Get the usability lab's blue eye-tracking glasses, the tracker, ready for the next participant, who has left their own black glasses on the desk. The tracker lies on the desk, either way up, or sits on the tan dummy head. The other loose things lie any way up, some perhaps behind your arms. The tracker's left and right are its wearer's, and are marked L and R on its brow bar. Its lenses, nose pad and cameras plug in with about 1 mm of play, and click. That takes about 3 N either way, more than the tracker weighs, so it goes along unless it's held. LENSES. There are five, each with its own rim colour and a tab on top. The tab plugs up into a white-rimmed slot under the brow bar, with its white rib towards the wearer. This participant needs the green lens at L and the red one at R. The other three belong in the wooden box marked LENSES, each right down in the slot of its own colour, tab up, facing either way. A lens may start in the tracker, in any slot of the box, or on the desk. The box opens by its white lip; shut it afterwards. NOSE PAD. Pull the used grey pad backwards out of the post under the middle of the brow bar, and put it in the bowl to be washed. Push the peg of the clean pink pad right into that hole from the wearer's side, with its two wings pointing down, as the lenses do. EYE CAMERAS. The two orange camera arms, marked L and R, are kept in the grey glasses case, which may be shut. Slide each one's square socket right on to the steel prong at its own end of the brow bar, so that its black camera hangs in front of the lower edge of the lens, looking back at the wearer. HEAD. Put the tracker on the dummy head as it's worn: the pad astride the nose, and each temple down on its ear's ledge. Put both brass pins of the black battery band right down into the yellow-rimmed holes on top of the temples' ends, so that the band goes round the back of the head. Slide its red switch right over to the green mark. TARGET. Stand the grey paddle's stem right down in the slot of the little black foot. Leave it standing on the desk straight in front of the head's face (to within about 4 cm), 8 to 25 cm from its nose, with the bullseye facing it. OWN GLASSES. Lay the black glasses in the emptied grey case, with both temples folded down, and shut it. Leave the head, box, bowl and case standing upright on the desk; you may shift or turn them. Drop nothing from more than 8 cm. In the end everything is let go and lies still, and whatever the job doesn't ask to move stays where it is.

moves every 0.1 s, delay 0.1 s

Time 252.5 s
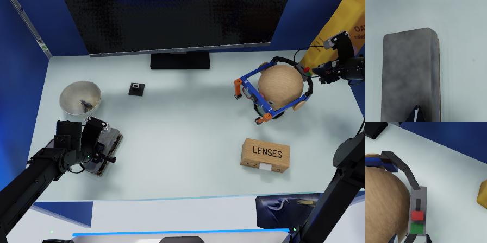C562 R604663383458572555585509552026 L436699331519586547593500462000

L502507499
L502508499
L502508499
L501507499
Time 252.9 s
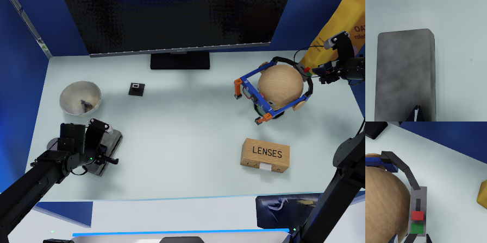C562 R604663383458572555585509552026 L438701330519586548593500462000

L500505500
L499503501
L498502501
L498502500
